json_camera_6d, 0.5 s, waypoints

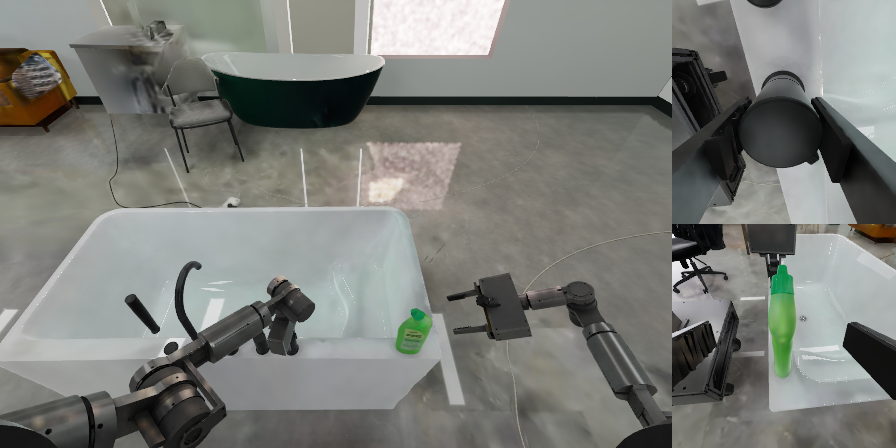R 333 251 894, -88 28 39, 9 -70 71, 96. L -147 372 1020, 0 71 70, 19 -69 70, 39. Base. Camera 1041, 0 -71 -70
{"right": {"position": [0.333, 0.251, 0.894], "rotation": [-0.471, -0.657, -0.588, 0.087, -0.698, 0.711], "gripper": 0.096}, "left": {"position": [-0.147, 0.372, 1.020], "rotation": [-0.983, -0.129, 0.134, 0.186, -0.689, 0.701], "gripper": 0.039}, "base": [0.000, 0.000, 0.000]}

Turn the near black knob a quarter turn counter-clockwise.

{"right": {"position": [0.333, 0.251, 0.894], "rotation": [-0.470, -0.656, -0.590, 0.086, -0.699, 0.710], "gripper": 0.096}, "left": {"position": [-0.147, 0.373, 1.020], "rotation": [-0.970, 0.169, -0.175, -0.243, -0.678, 0.693], "gripper": 0.051}, "base": [0.000, 0.000, 0.003]}
